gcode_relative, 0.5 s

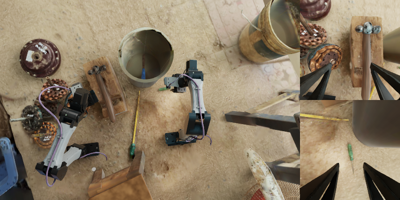R 321 -285 128, 1 49 -87, 100 -9 -4, 52. L 313 201 226, 46 4 -89, 23 -97 8, 89. Camera 194 -124 1305, 5 -2 -100, -13 -99 1

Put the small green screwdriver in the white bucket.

T1 G91 G1 X-0.2 Y-1.2 Z-13.3 A0.3 B0.4 C2.9 S52.4
T2 G91 G1 X0.0 Y0.0 Z0.0 A0.0 B0.0 C0.0 S89.6
